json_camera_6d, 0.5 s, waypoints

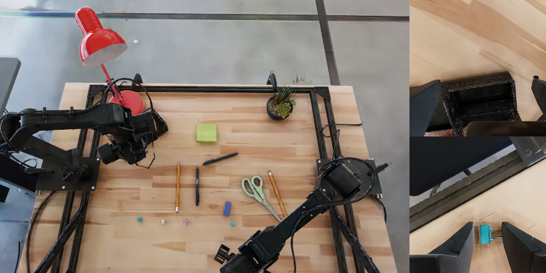R 101 438 915, -19 68 70, -87 -45 19, 24. L -243 49 985, 1 41 91, -87 45 -19, 79. Camera 1029, 0 -41 -91
{"right": {"position": [0.101, 0.438, 0.915], "rotation": [-0.447, 0.576, -0.684, -0.873, -0.447, 0.194], "gripper": 0.024}, "left": {"position": [-0.243, 0.049, 0.985], "rotation": [0.488, 0.795, -0.361, -0.873, 0.449, -0.191], "gripper": 0.079}}

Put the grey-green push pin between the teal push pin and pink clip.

{"right": {"position": [0.101, 0.437, 0.916], "rotation": [-0.452, 0.582, -0.676, -0.873, -0.444, 0.202], "gripper": 0.004}, "left": {"position": [-0.243, 0.049, 0.985], "rotation": [0.488, 0.795, -0.359, -0.873, 0.448, -0.195], "gripper": 0.080}}
